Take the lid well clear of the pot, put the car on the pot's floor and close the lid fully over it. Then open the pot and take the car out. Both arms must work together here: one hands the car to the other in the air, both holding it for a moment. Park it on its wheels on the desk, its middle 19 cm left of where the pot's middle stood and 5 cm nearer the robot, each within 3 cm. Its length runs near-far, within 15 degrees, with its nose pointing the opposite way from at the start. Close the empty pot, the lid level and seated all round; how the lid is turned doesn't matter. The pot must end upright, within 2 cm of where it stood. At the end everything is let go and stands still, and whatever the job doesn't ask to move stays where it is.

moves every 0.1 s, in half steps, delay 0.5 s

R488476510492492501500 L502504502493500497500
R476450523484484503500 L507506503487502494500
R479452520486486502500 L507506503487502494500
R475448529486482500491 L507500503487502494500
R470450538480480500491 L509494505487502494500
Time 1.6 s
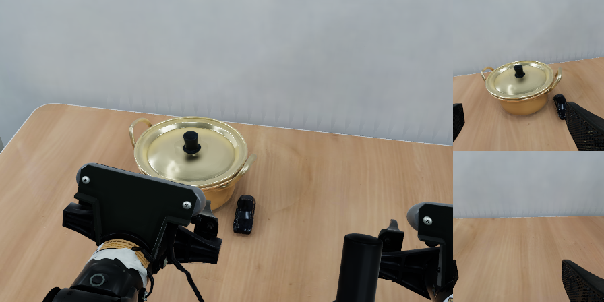C537 R560607360517532593598502481100 L481607373516528595597512480100

R467446542478478500495 L509494506487502494500
R462446549480478500494 L511494506486502492494
R459452556477478498495 L512496508484500493494
R459456558477478498500 L512496508482500493500
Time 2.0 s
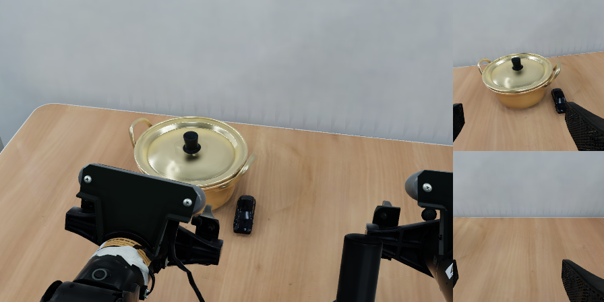C537 R557600363510539592599503488096 L482610373517534592597509479100

R458462562477480496494 L514496510482500493500
R455468565479478494494 L516498509482500493500
R449474566479478496500 L518500511482500493500
R467484544485486497500 L514496508489500494500
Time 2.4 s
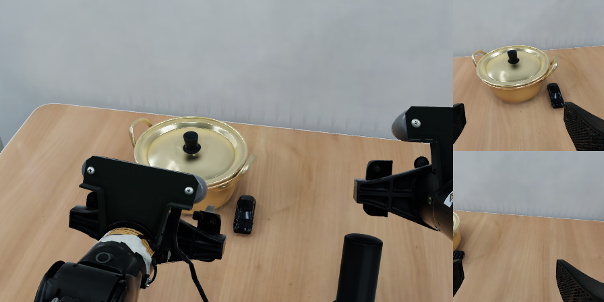C537 R550591371497550586600504501087 L483611373518542589597504478094

R463490545485486497495 L514496510489498494494
R455496553483484495495 L514496512487498494494
R444490563483482495500 L517498513483496495500
R461494545487488494500 L512496510489498498500
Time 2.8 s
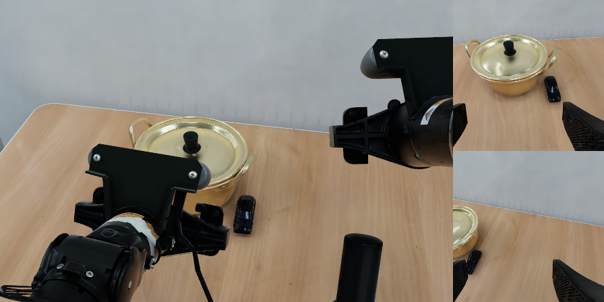C537 R542585382487562577599503514082 L484612375519552583597500477094

R459504544487488494500 L515498514490496500500
R451506547485486495500 L517502515486496500500
R441508557482484493500 L520502519484494501500
R458506540489488494500 L515498516490494500500
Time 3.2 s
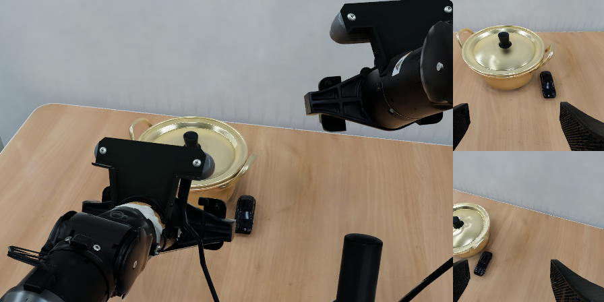C537 R534585391482570569597503522077 L486613376520558579598495478089

R456512538489488494492 L515500518490494500492
R448518542488486492492 L520504519488494500492
R438524550486484490500 L526508522486494500500
R455518534489490494500 L519502517490496500500
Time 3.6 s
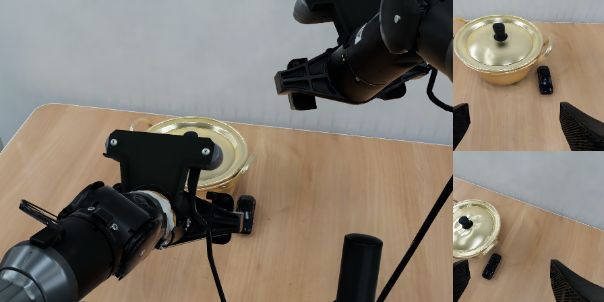C537 R527586398479575562596503528077 L488615377519565574598494480089

R455522530489490494500 L522506520490496502495
R447526532488488492500 L529510523489496504495
R436532538486486490500 L535516526487494504500
R452526527491490494500 L526508520491494504500
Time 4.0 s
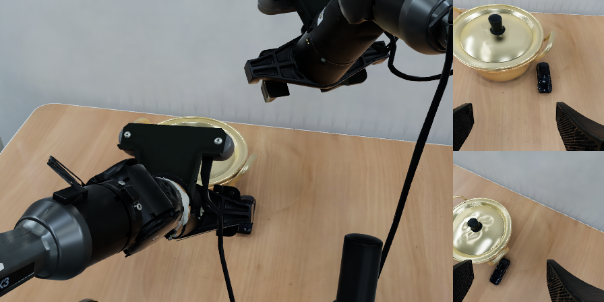C537 R517589405476581554593503537070 L491617379516571569599493484081

R453530523491490494492 L526508518492494503500
R449532521490490492492 L526512518493496505500
R447534524490490492500 L528512519495496505500
R453532519493490493500 L526510518497496505500
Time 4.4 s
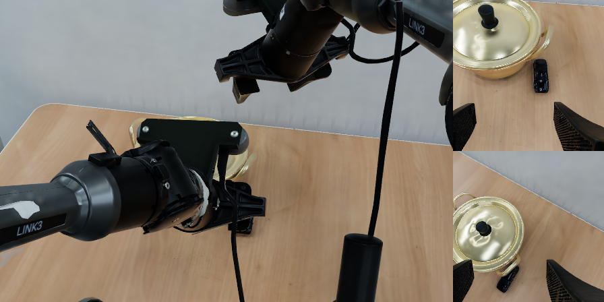C537 R509593410476585547591503542070 L494620382513576564599495487077

R462526515493492493500 L523508516497496505493
R470522511495494495500 L521506515497496505493
R475518508495494495500 L519506515
R481516507497496494500 L517504513
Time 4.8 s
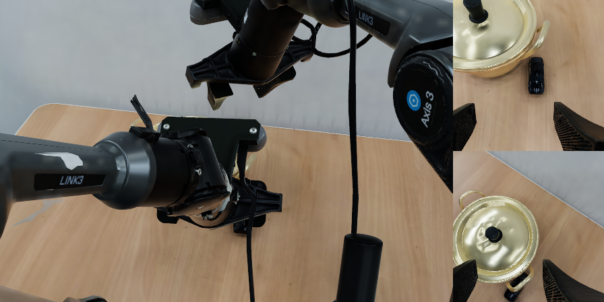C537 R501599414476588541588502547063 L498623384509579560599497489077

R485512507497496496500 L516502511500498502500
R485510507 L516500509
R485510507499496496500 L516500509500498502500
R485510505 L512502510
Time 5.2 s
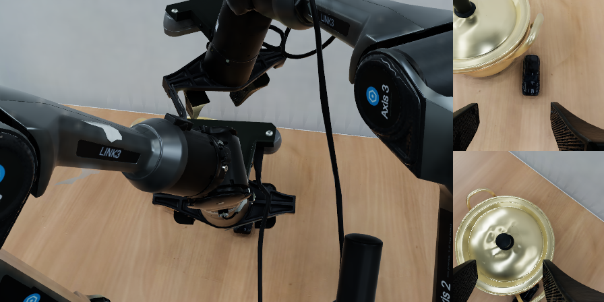C537 R495603415477590536586502550063 L501625385506581558600499491070

R487508504497496496500 L512502510498498502500
R491506504 L510498508
R497502505 L507496507
L507496505
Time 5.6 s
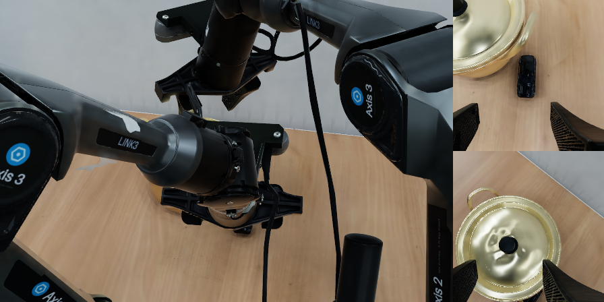C537 R492605416477591534586502552063 L502626386505582557600500492070

L505498503
L505498503
L504498501
hold
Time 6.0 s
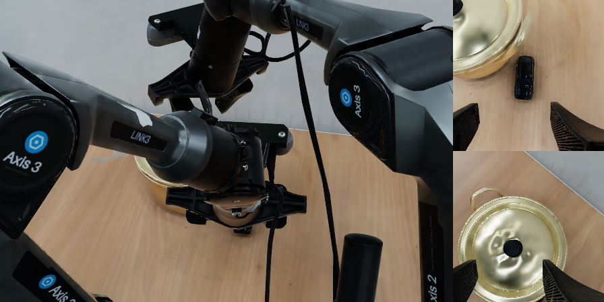C537 R490607416477592533585502553063 L503627387504582557600500492070

hold
hold
hold
R492520510500500498490
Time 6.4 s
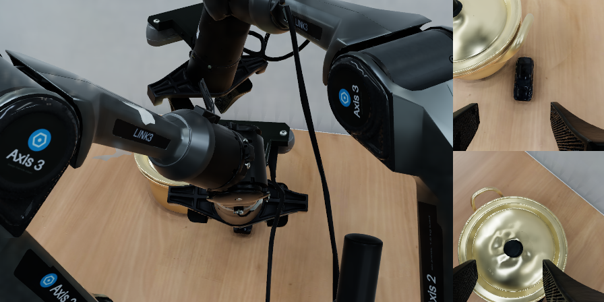C537 R490606416477592533585502553063 L504627387504582557600500493070

R481540520500500498490
R478558526500500498488
R475564529500502500492
R481550522502502502494
R488536514
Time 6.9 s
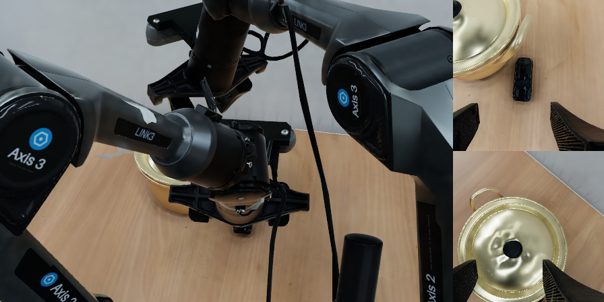C537 R490607417478592533585501553058 L504627387504582557600500493070

R494518509
R497510505
R498506502
R498506500
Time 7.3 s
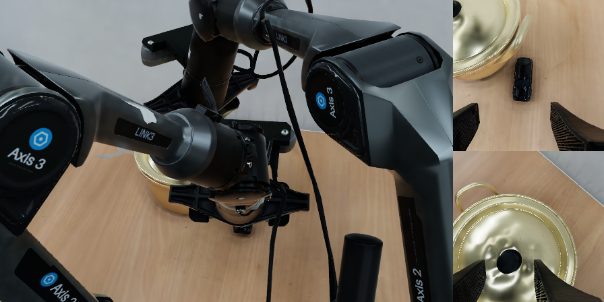C537 R487618420480593531585501553045 L504627387504582557600500493070

R498504500
R500504500
hold
hold
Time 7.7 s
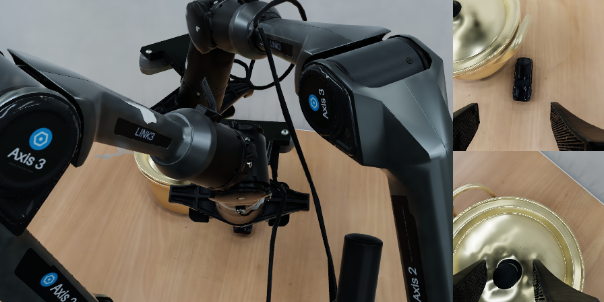C537 R487620421480593532585501553045 L504627387504582557600500493070

R500500500500500500460
R500498500500500500460
R500498500500500500471
R500498500500500500478
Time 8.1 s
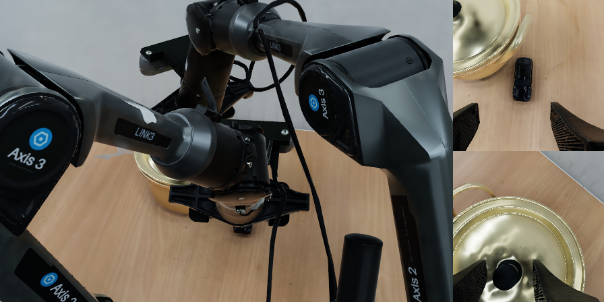C537 R487620421479592532585501553045 L504627387504582557600500493070

R500498500500500500479
R500500500500500500479
R502472498
R501444496
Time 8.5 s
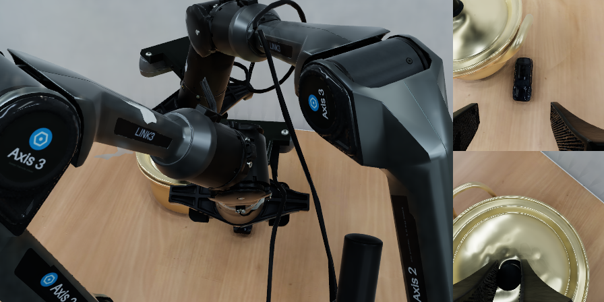C537 R487620421479592532585501553022 L504627387504582557600500493070

R511420496
R522404496
R527400493502502502490
R555428502502506502490
R577456509502508502490
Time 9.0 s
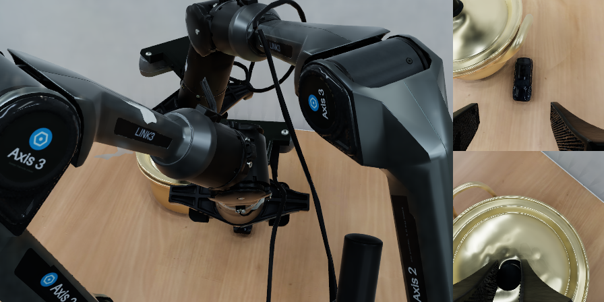C537 R487619421480593531585501553022 L504627387504582557600500493070

R590476515500508500490
R567488510
R563490509500504502490
R568490508500506502490
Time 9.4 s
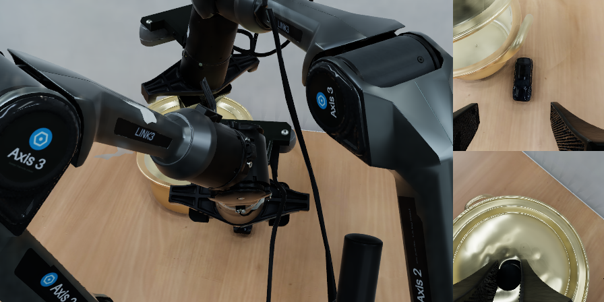C537 R490606420480593532586500552022 L504627387504582557600500493070

R581488512500506502490
R563486513503506504490
R563486513503506504490 L502514510498500500488
R567486512503506504490 L505528517494502501488
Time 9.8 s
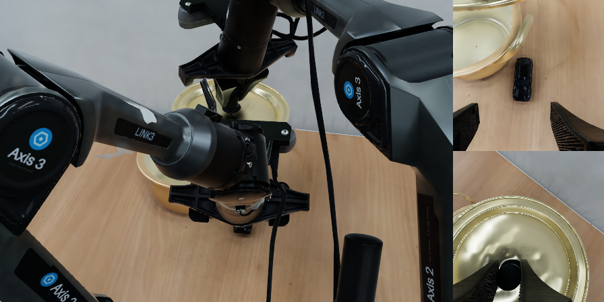C537 R503604423483593533588500548022 L504627387504582557600500493070

R580486516505506503490 L506536523494502501494
R561486512504504501490 L507526519
R561486512504504501490 L508526525499502496492
R568486514505506503490 L510530531499502496492
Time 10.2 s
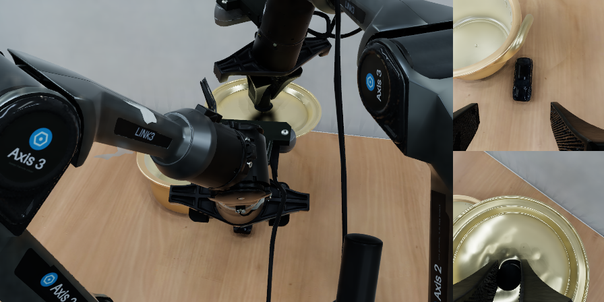C537 R514604425484593532590500544022 L504627387503582556600501493064

R580486516503508504490 L510536535
R563486513502506502490 L509526527499500496500
R561486514502504502490 L506520521
R566490515502504502490 L506516521
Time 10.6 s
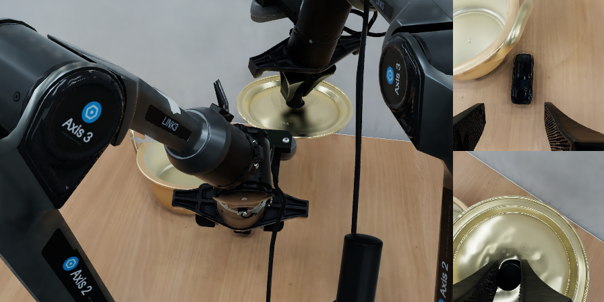C537 R526604427485593533591500541022 L504633390502584553600503492055

R561494512 L503512518
R540496507 L504506511
R515496503 L501502508
R500494500 L501502504
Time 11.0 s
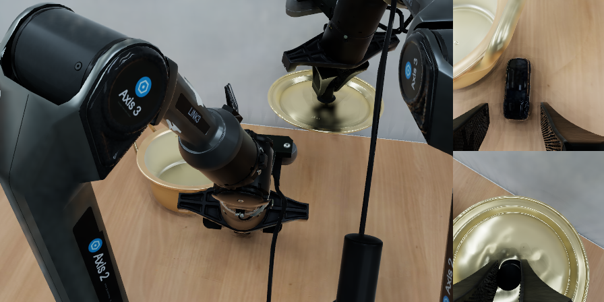C537 R538603430486593535593500537022 L505638394503585552600501491051

R498494500
R498496500
R498496500
hold
